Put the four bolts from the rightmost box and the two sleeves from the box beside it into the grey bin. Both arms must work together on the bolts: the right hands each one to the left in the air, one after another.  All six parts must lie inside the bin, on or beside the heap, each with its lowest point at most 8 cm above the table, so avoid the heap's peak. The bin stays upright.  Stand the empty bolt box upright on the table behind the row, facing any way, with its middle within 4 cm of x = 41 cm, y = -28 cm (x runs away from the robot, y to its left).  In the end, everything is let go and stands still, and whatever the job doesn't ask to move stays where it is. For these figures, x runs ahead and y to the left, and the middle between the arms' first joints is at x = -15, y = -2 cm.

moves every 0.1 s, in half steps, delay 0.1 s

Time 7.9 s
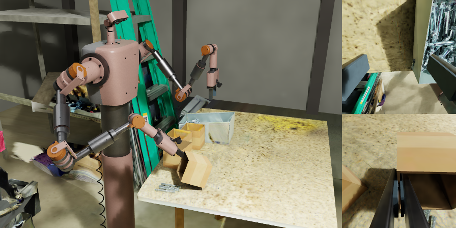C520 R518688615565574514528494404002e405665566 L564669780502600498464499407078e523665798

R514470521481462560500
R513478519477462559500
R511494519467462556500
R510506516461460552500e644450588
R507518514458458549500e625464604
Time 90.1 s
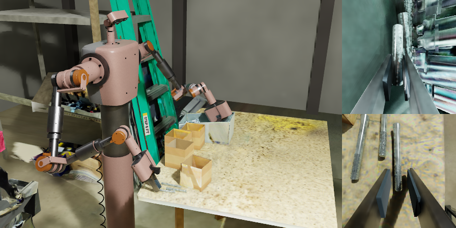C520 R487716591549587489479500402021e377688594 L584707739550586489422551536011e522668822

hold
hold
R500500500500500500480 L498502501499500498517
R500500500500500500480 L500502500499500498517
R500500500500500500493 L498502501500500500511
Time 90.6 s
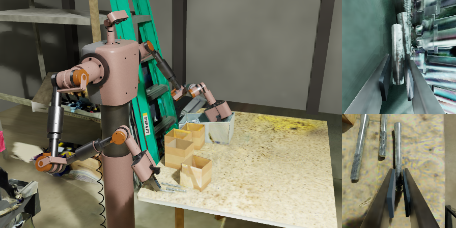C520 R487716591549587489479500402009e377688594 L583708739550586489422550536027e522668822

R500500500500500500493
R500500500500500500493
hold
R502482499501500502493 L497488499501500504500
R504464499499500504493 L494478502502500506500
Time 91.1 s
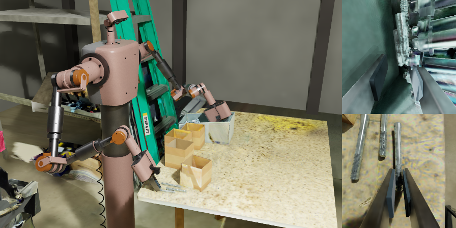C520 R487716591548587489479499402009e381688593 L583709740549587490421549537027e523667821

R508436499501498508493 L489450506504500511500
R513414500503498509493 L481426505507500519500
R524388496503492508493 L476402504510500522500e538458446
R528376494500488506493 L472392506511500524500e540450439
R535366496500484506493 L470390494506500528500
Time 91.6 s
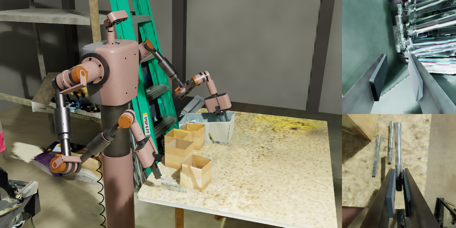C520 R488698591540591493483499401009e399685588 L578693742536593496415534539027e529660814

R537362502500480506493 L469390484504502528500
R559392540501466504493 L468412448489502527500
R579426578501452502493 L468434418476502528500
R586462603499446503493 L470458398470502528500
R588480609498446501493 L471470391467502527500
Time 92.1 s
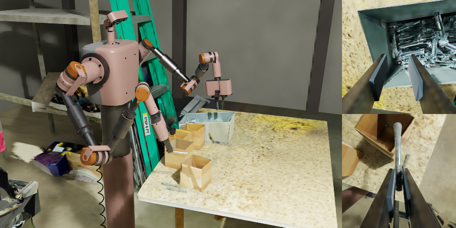C520 R505672604536593506518499402009e434670586 L569671728508599486409513540027e535649796

R587486613500444500493 L471476389465500526500
R586486614501444502493 L471478391465500526500
R586486614501444502493 L473478391465500526500
R586486614501446502493 L473476391464502524500e494494470
R586488614499446503493 L474478397468502522500e497492480
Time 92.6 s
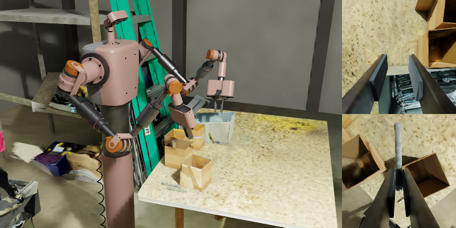C520 R525669629529593521560499420009e453661596 L562666702489590458407506537027e532649785

R586488614499446503493e579440578 L476482404471500521500
R581486607499448503493e572436582 L477494417478500516500
R577486606501452504493 L475504426483500512500e495498485
R555490576501466502493 L476518440492500507500e503494497
R535494549501478502493 L481528452
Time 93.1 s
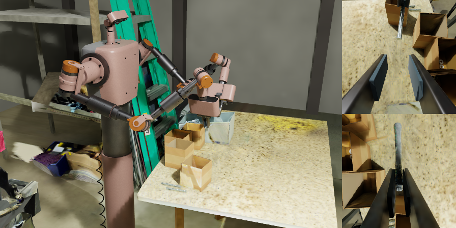C520 R546666658515594531591500458009e470646613 L555664678475576440407500538027e530648779

R514496522500490500493 L485530465
R505498507 L488526472
L490524478e513490512
L492522484e518484519
L499514496
